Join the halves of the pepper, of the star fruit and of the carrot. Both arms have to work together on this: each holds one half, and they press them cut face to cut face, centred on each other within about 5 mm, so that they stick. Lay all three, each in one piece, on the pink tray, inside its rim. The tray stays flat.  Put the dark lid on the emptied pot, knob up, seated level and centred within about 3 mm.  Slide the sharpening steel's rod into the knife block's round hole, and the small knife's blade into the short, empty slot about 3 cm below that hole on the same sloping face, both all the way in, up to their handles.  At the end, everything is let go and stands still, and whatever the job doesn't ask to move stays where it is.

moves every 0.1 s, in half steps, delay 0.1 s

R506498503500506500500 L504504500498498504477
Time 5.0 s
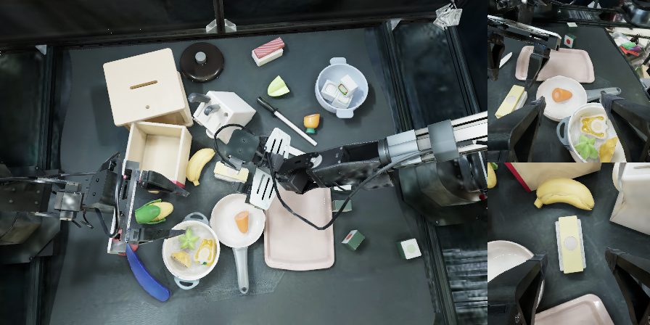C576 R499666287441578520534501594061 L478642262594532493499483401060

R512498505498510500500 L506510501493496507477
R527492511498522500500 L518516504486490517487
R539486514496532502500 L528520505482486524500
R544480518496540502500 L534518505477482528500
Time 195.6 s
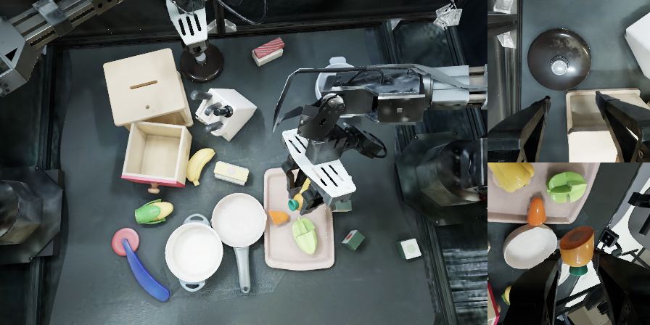C576 R527643266492583444535450421028 L476653354506600502530501405049

R510508523481530492490 L530408457503502494500
R510510525481532492490 L535412449503502494500
R509512527481532492490 L538418439
R510510525481532492490 L538424437503502494500
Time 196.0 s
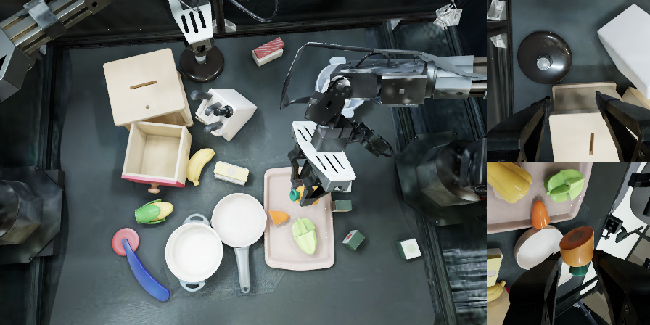C576 R528644270485578439521442421028 L481642346506600502529500404049

R510512523481530492490 L539432433503502494500
R510512523481530492490 L541442430501502494500
R510512523481532492490 L541446428501502494500
R510512525481532492490 L543450426503502494500
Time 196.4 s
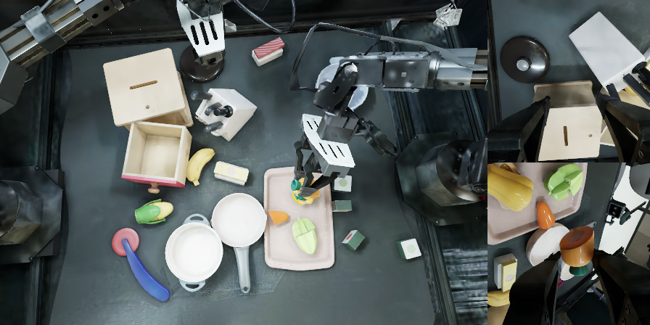C576 R529646274478572434506434425028 L487635334506600501528499404049

R508512523481532492490 L544454424503504494500
R510512523479532492490 L544458422503504494500
R510512523479532492490 L542464422501504494500
R508512525479532492490 L542468422501502494500
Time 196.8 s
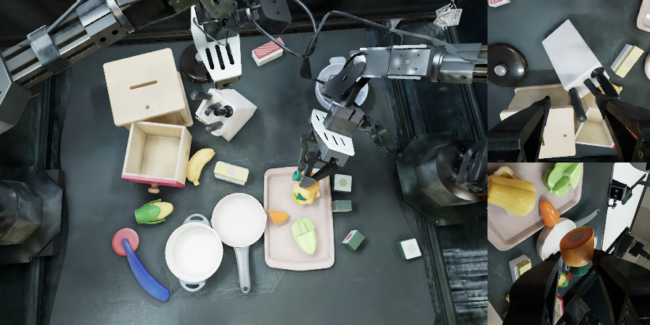C576 R530647278469566432493427432028 L494632321506600500526499403049

R508512525479532492490 L542472422501502494500
R510514523479532490490 L544478422501502494500
R510516523479532490490 L544484420501504494500
R510518523479532490490 L544492420
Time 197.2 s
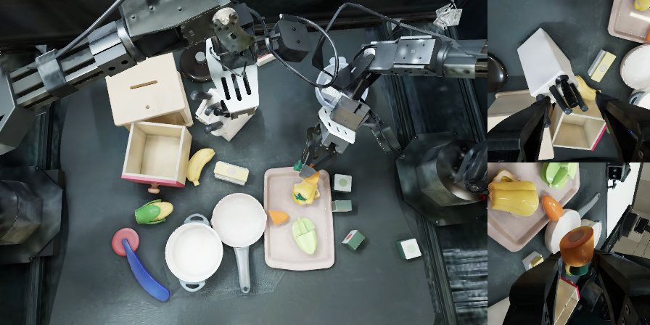C576 R530648282459561432481421441028 L500630308508600500524498403049

R510518525479532490490 L544502420
R510516525477532490490 L544510422498502498500
R510518523477532490490 L544516422
R510516523477532490490 L544522424498504498500
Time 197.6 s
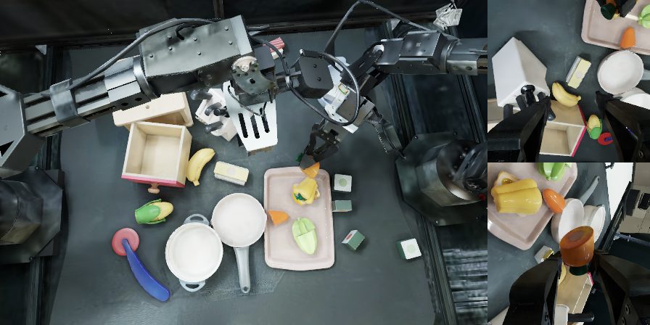C576 R531649286450556434470417453028 L507631294509600499523497403049

R510516523477534490490 L543526426
R512516523477534490490 L541528428
R510514523475534490490 L539536431498502498500
R510512525475534490490 L536544435
